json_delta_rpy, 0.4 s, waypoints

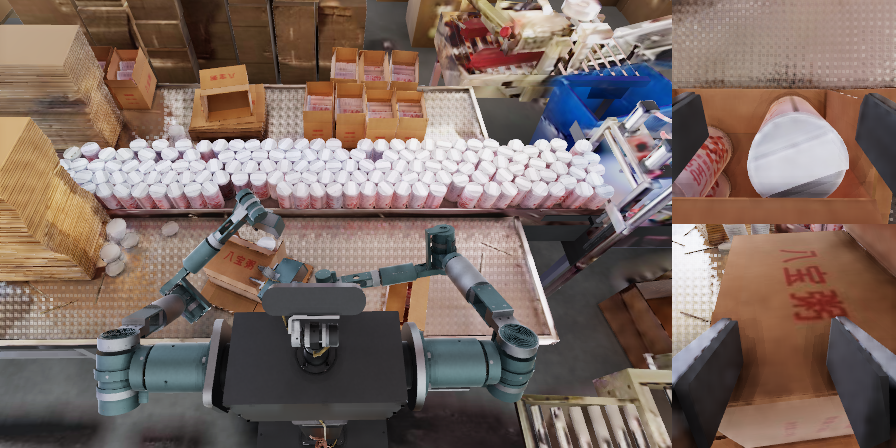R 364 202 165, 45 79 -41, 87 -50 0, 40. L 525 184 174, 20 -8 -98, -41 -91 0, 74. Camera -179 -14 1314, 54 -3 -84, -2 -100 2

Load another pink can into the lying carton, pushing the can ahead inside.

{"right": {"position": {"x": -0.6, "y": -1.8, "z": -2.7}, "rotation": {"roll": -0.7, "pitch": 1.4, "yaw": -0.7}}, "left": {"position": {"x": 14.3, "y": 4.9, "z": 6.4}, "rotation": {"roll": 0.0, "pitch": 0.2, "yaw": 0.6}, "grip": 0.91}}
